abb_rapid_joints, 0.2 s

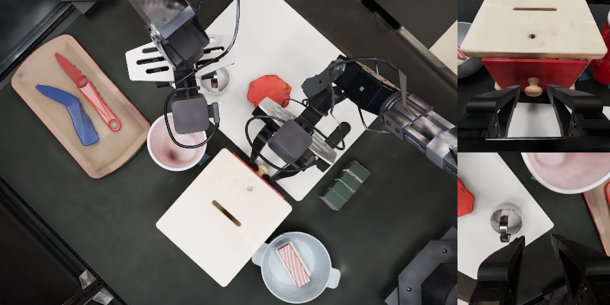R joints -6 2 24 -4 65 30, 51 -138 109, 5 -3 -100, 82 -58 5, 33. L joints -15 32 10 54 80 -133, 69 64 56, 82 5 -58, 6 -100 0, 36. Camera 131 37 741, -6 -6 -100, -69 72 0
T_ROB_R: MoveAbsJ [-6.0,1.8,23.6,-3.9,65.4,30.3], vmax, fine, tool0;
T_ROB_R: g_MoveTo 32.9;
T_ROB_L: MoveAbsJ [-14.7,31.7,10.2,53.9,80.1,-133.2], vmax, fine, tool0;
T_ROB_L: g_MoveTo 36.3;

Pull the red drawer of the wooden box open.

T_ROB_R: MoveAbsJ [-0.6,2.8,19.2,-1.0,67.2,36.7], vmax, fine, tool0;
T_ROB_R: g_MoveTo 32.2;
T_ROB_L: MoveAbsJ [-14.7,31.7,10.2,53.9,80.2,-133.3], vmax, fine, tool0;
T_ROB_L: g_MoveTo 0.0;
